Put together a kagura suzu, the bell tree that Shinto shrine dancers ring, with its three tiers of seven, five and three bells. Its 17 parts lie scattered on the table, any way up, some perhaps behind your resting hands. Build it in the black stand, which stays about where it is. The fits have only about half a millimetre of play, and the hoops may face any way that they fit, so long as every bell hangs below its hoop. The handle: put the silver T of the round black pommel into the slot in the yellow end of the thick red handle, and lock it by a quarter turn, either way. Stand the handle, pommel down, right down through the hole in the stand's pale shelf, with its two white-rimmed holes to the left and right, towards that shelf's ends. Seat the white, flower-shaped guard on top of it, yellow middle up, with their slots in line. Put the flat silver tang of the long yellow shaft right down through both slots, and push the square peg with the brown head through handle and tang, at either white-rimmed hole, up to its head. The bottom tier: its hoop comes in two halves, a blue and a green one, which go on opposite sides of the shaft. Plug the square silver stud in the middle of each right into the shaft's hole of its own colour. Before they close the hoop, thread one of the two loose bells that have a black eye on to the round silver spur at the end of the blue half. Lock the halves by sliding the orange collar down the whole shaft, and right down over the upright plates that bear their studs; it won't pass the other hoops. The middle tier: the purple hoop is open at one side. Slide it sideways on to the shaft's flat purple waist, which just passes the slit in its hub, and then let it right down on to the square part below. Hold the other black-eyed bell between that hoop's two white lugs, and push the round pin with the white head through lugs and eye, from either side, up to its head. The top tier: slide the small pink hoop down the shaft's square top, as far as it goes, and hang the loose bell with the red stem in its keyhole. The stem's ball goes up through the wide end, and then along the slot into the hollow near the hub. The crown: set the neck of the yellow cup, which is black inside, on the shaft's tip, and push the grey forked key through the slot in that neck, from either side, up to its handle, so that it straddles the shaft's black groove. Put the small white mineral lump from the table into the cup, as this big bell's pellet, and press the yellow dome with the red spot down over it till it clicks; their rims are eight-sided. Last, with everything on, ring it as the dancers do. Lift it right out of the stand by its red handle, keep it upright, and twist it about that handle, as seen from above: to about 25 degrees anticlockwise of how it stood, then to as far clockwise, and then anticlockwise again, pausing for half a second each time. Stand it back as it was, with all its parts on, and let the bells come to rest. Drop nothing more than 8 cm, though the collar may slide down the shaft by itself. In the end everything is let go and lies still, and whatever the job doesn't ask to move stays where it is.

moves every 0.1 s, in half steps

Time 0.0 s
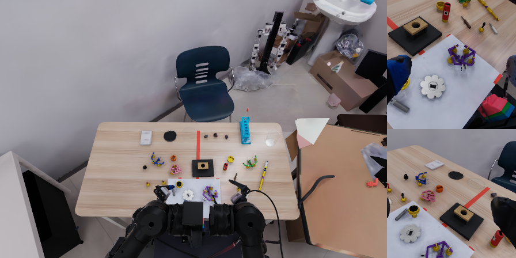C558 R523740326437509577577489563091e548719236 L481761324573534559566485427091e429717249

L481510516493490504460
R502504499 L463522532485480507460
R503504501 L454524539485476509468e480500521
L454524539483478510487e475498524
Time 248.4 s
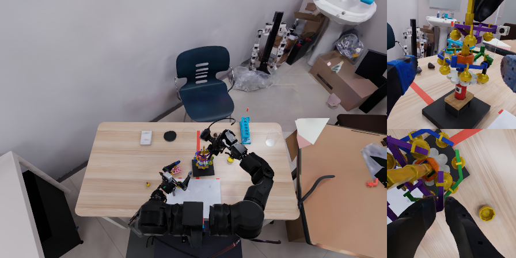C558 R515763380470594517551501586004e564716328 L486769362565476572573492432080e440744288

R494498501
R496498500e502492503
R496498500
hold
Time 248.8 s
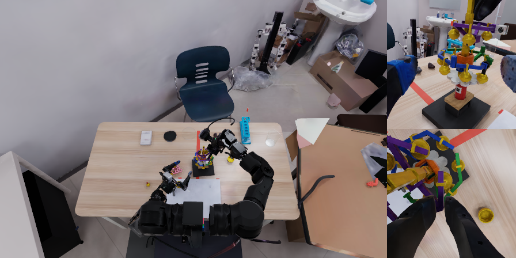C558 R514763380469594517550500587004e564715329 L486769362565476572573492432080e440744288

hold
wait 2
R498500504497500499496
R497498507495502499496
R499498510493504500496
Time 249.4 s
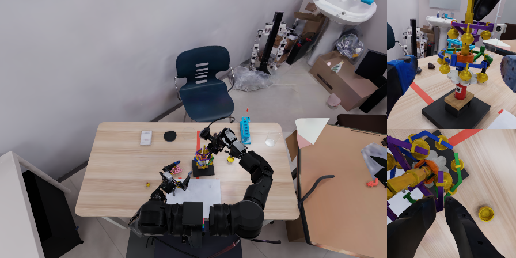C558 R514763381470594515551503586004e563715329 L486769362565476572573492432080e440744288

R496498509493504500496
R499500505
hold
hold
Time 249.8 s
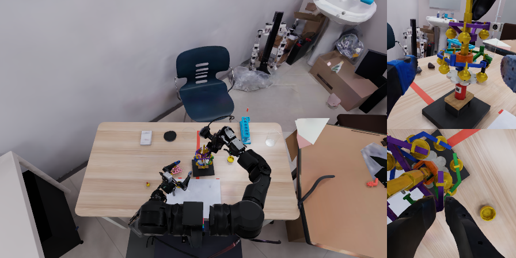C558 R514763382470595514553504585004e561714330 L486769362565476572573492432080e440744288

hold
R498500504498498501496
R499500510
R501502513499498503496
R498502513
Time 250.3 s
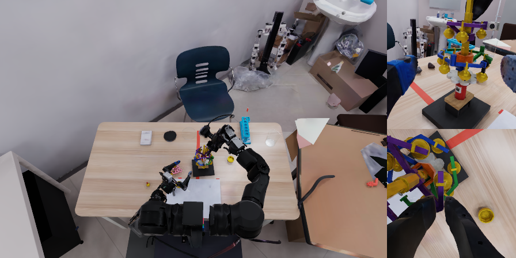C558 R514763384469594512552506586004e560714331 L486769362565476572573492432080e440744288

R500502507
hold
hold
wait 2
R499506498
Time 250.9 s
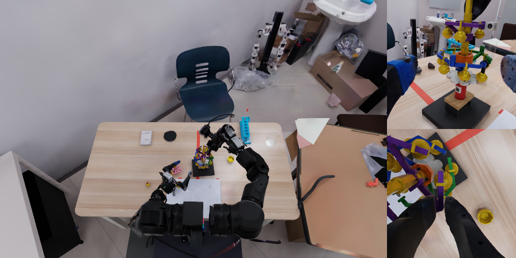C558 R514763384469594512552506585004e559714332 L486769362565476572573492432080e440744288

R501510497
R500512496
R498510497499500498496
R499508498
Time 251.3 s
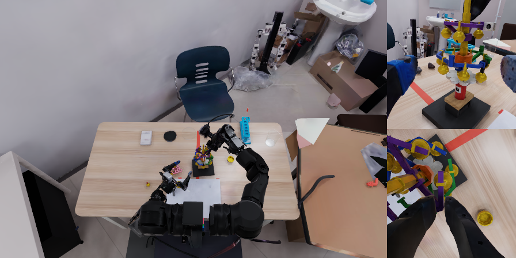C558 R513763385468594513551506586004e559714332 L486769362565476572573492432080e440744288

R499506498
R501506497
R501504497
R502504499
R502504499
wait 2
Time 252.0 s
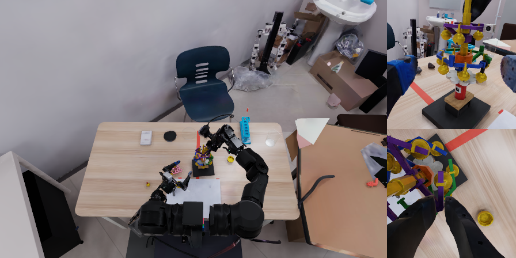C558 R513764384469594513551505586004e559714332 L486769362565476572573492432080e440744288

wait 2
R503498501501500497496
R505496501500500493496
R505496501499500494496
hold
R499496503
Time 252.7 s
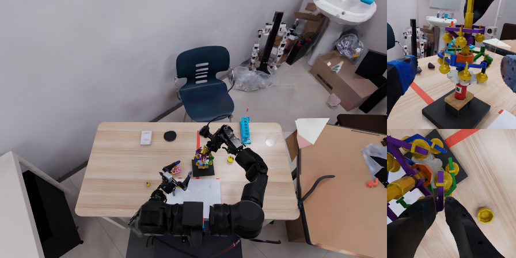C558 R514765384471595512552505585004e558714332 L486769362565476572573492432080e440744288

R499496503
R498496501
R498496501
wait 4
R501504497503500501496
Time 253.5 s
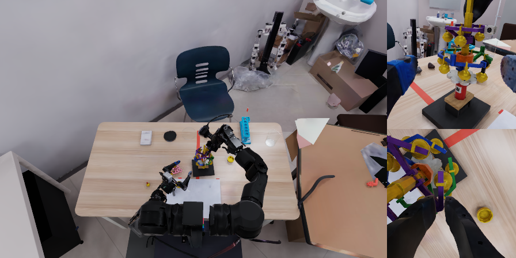C558 R514764384472595512551505586004e558714332 L486769362565476572573492432080e440744288

R502508492505500501496
R500510488
R504512488503502501496
R504512491505502501496
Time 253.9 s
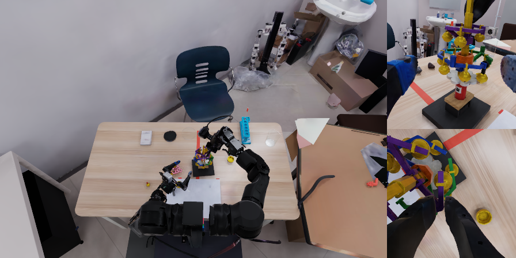C558 R513764383471594516551501586004e560714331 L486769362565476572573492432080e440744288

R503510489505502501496
R504510491
R503508493
R503506498
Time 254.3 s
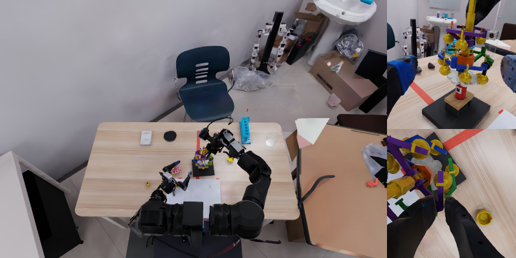C558 R513765382471594518551500586004e562715330 L486769362565476572573492432080e440744288

R503506498
R503504498
R503504498
R503504498
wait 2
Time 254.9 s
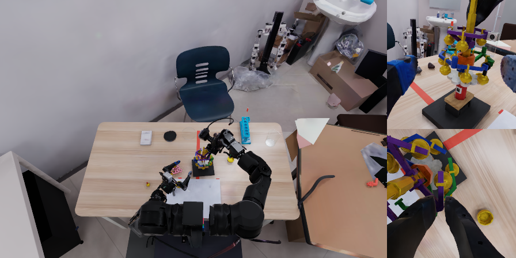C558 R514766382470594518552500585004e562716329 L486769362565476572573492432080e440744288

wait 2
R500500500500500500514
R499498503500500500505
R499498503500500500518
R498498501500500500513
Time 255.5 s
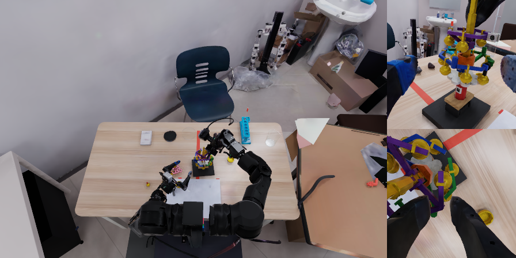C558 R514766382470594518552500585019e562716329 L486769362565476572573492432080e440744288

R497498499500498500510
hold
hold
hold
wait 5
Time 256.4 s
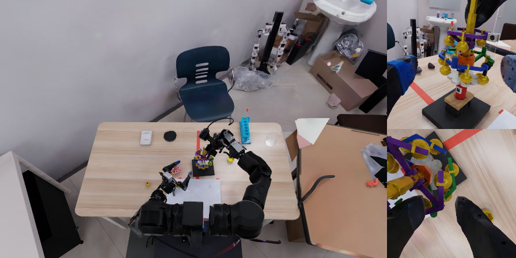C558 R514766382470594518552500585024e562715329 L486769362565476572573492432080e439743287

R507474496 L490508495490498506464
R514450492501502502500 L482518490481496511464
R515460493501502502540 L478522483478494513477
R511482496501502502540 L479520485478494513495
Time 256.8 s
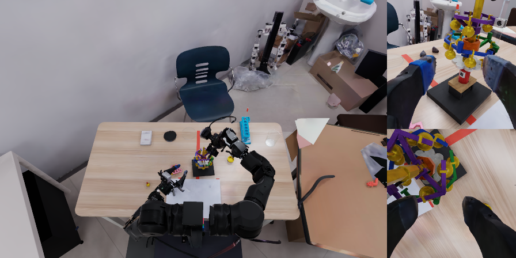C558 R516760381471594517552500586047e566714328 L482773361564491576575490435045e436741283

R517504478503500501540 L475520485476492514500
R527510463505500501523 L470522485474492518500
R535522446503500501511 L472522484474492518500
R538528440503500501500 L473518486475492517500
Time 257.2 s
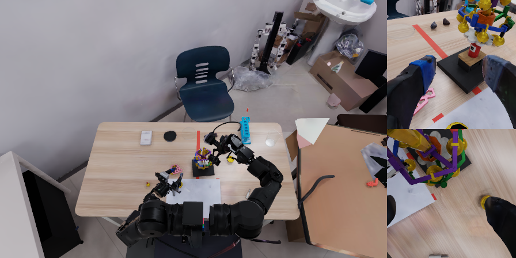C558 R521762373469593520551499586079e573715322 L476778358559513580581488442045e430737278

R528524450 L481512488481494511500
R528526450503500501500 L481512488481494511500
R530526445 L477518486478494513500
R533530443503500501500 L478516487479496512500
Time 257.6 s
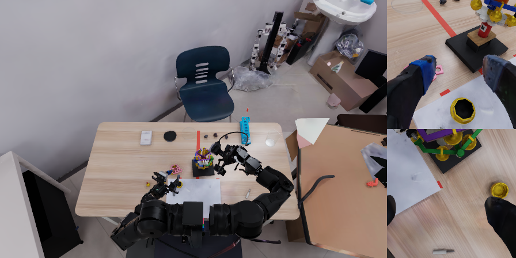C558 R526766365469592522551497586079e580716314 L472780357554528579584488447045e427734275

R532530444 L478516487480494514500
R534532440503500501500 L476518487479492515500
R531528446 L480516486481494511500
R516518465 L476518487478494513500
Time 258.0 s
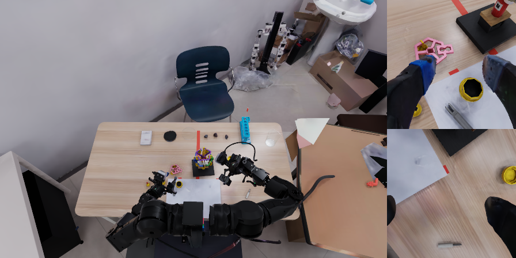C558 R532771355468591524551495586079e587714304 L467784354546546576588489453045e424731274

R503506486 L469524484472492519500
L466522486470492520500
L468520486472492519500
L468522486472490519500
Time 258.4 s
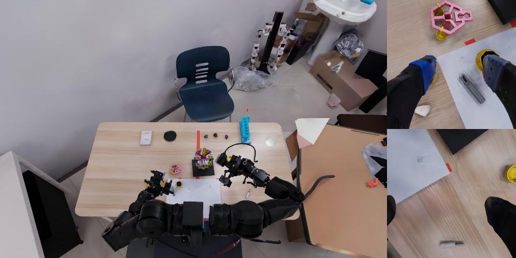C558 R532772354468591524551495586079e587714303 L459790351533567566592493461045e422728275

L470524485472490519500
L469522488472492519500
L468522489472492519500
L481514492481494511500
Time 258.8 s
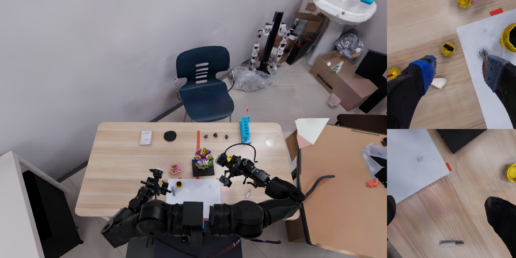C558 R533772354468592524551495586079e587713303 L453794349519582554595499468045e421728277

L487514494486496508500
L483518491485496509500
L488514496488496507500
L495510499495498503500
